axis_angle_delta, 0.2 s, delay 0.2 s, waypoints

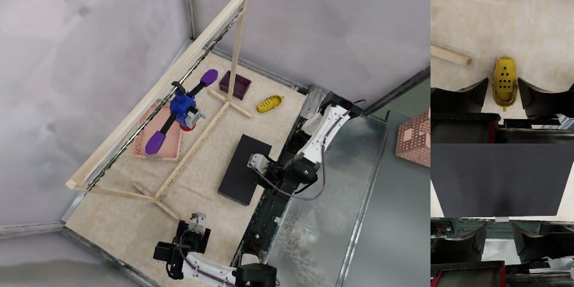R 85 -7 122, 48 3 -87, 6 -100 0, 63. L 247 332 30, 12 -47 -87, -98 -19 -3, 75. Camera 206 209 1007, 14 -27 -95, -89 -46 0

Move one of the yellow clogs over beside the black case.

right position: 0.2 0.0 0.3; rotation: 0.43 -0.75 -0.50 1.0; gripper: 6.2
left position: -0.7 -0.7 -0.7; rotation: -0.81 0.59 -0.01 2.2; gripper: 7.6
